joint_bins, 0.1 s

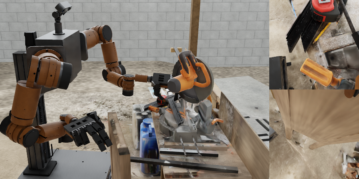R joints 75 -96 46 89 -105 -125 -67, 277 -551 166, 54 0 -84, 0 100 1, 150, tips -94 -46 167, -184 -207 115, -161 -231 111, -37 -90 43, -19 -109 35. L joints -106 -97 -70 77 -98 43 -74, 586 174 126, 8 -1 -100, 84 53 6, 66, tips -95 71 152, -113 138 154, -89 157 153, -36 90 43, -18 109 35. Camera 553 -1776 902, -9 93 -34, 99 10 0

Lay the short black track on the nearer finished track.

128 128 128 128 128 128 128 255 128 128 128 128 128 128 128 128 128 128 128 128 128 128 128 126 127 128 125 129 128 127 109 128 128 128 128 128 128 128 128 128 128 128 128 128 128 128
